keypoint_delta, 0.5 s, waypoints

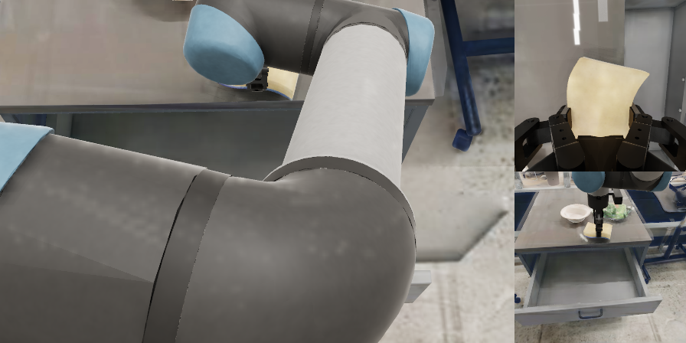R 1 851 493, 0 100 0, -2 0 -100, 57. Camera 899, 0 93 37, 100 0 0

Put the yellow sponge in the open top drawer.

R504501320499500460500500540
